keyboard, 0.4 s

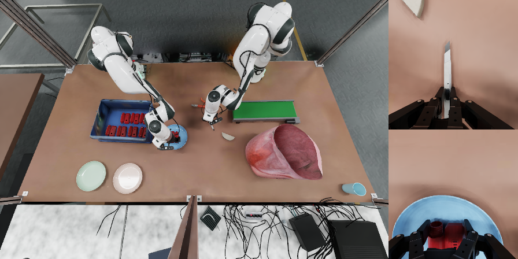R -172 1038 276, 10 99 1, -99 10 -4, 64. L 103 1041 454, 0 100 0, -91 0 -42, 14. Camera 1056, -1 94 34, 100 2 0

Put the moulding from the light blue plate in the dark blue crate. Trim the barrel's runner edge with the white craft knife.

R> d2 r29 w5 q2 l2 x40 L> a1 r26 w2 e5 x14
